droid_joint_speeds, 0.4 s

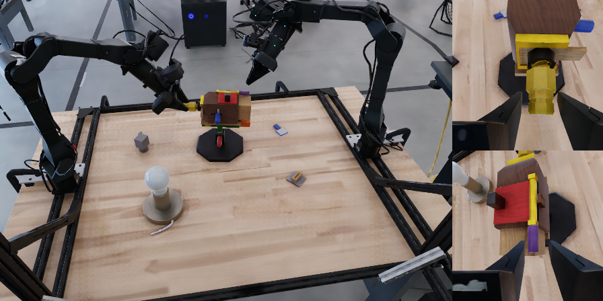R joints -36 97 90 -60 -34 -13, 154 -101 227, -24 60 -77, 91 -15 -40, 22. L joints 36 89 65 -32 32 36, 149 99 164, -16 -68 -71, -98 20 3, 32. Camera -659 95 726, 72 -11 -69, -15 -99 0

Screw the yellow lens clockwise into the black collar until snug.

[0.00, 0.00, 0.00, 0.00, 0.00, 0.00, 0.72, 0.17, 0.37, 0.38, -0.52, 0.50, -0.07, 0.60]
